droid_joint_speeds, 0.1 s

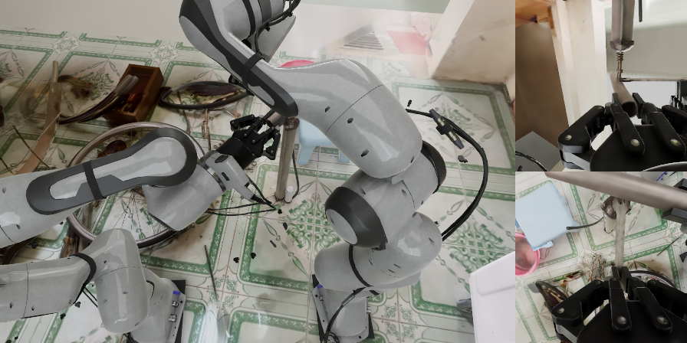R joints 0 -4 35 -80 -4 71 -29, 401 -42 557, -1 -15 -99, -87 48 -6, 12. L joints -70 -49 15 -150 135 158 -124, 294 -93 562, 72 -70 2, 70 72 5, 27. Camera -192 -46 1131, 52 0 -86, -4 -100 -2

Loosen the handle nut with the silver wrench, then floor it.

[0.00, -0.03, -0.02, -0.03, 0.02, 0.01, -0.02, 1.00, -0.01, 0.00, 0.01, 0.00, 0.00, 0.00, 0.00, 1.00]
